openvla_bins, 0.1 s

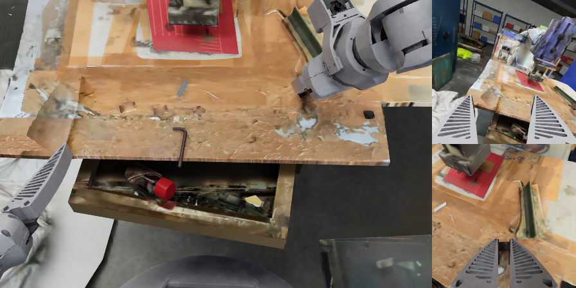R 149 -98 896, -18 9 98, 91 -36 20, 21. L -257 24 717, 8 -64 77, 95 -19 -25, 119. Camera 774, 0 -48 -88

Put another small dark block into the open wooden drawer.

123 133 125 129 125 125 0 128 128 128 128 128 128 253
